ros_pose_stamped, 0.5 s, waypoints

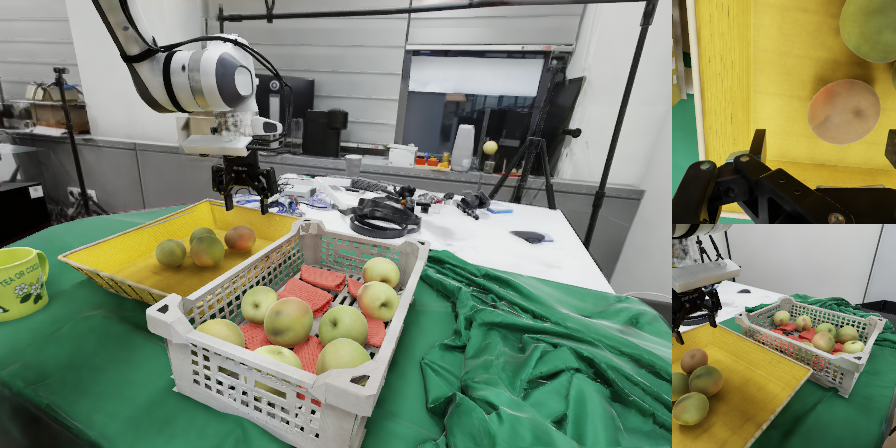R 656 168 120, 4 -5 -100, -12 99 -5, 88. Camera 93 -297 357, 86 38 -34, 42 -91 5
pose: {position: {x: 0.6561, y: 0.1681, z: 0.1200}, orientation: {x: -0.060, y: 0.998, z: -0.025, w: 0.019}}
gripper: {position: 0.0875}

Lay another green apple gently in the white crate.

pose: {position: {x: 0.6600, y: 0.1917, z: 0.0993}, orientation: {x: -0.042, y: 0.999, z: -0.004, w: 0.000}}
gripper: {position: 0.0878}
